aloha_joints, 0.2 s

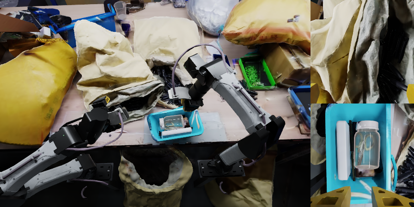R joints 29 86 92 -88 -18 -66, 216 -133 242, -3 34 -94, 99 12 1, 18. L joints -55 41 45 -40 -31 37, 208 170 246, 83 -26 -50, -56 -39 -73, 84. Camera -163 -10 926, 50 0 -87, -3 -100 -2
[-0.952, 0.712, 0.778, -0.694, -0.539, 0.644, 0.89, 0.503, 1.504, 1.611, -1.530, -0.306, -1.159, 0.20]

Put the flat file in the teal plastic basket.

[-0.952, 0.712, 0.778, -0.694, -0.539, 0.644, 0.89, 0.491, 1.506, 1.607, -1.532, -0.341, -1.158, 0.19]
